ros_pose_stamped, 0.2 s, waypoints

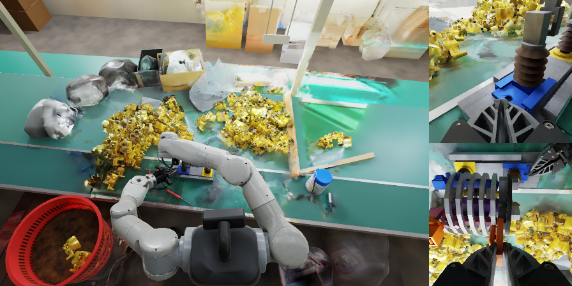R 521 162 292, 46 -15 -87, 17 98 -7, 8. L 527 243 35, 55 -74 -40, -80 -59 0, 0. Camera -119 31 1310, 54 -2 -84, -5 -100 -1
right_pose: {position: {x: 0.5208, y: 0.1622, z: 0.2916}, orientation: {x: 0.076, y: 0.965, z: -0.056, w: 0.245}}
right_gripper: {position: 0.0082}
left_pose: {position: {x: 0.5272, y: 0.2428, z: 0.0351}, orientation: {x: 0.746, y: -0.376, z: 0.491, w: 0.247}}
left_gripper: {position: 0.0000}

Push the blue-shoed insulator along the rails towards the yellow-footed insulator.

right_pose: {position: {x: 0.5205, y: 0.1623, z: 0.2914}, orientation: {x: 0.076, y: 0.965, z: -0.056, w: 0.244}}
right_gripper: {position: 0.0000}
left_pose: {position: {x: 0.5256, y: 0.2383, z: 0.0352}, orientation: {x: 0.745, y: -0.377, z: 0.490, w: 0.248}}
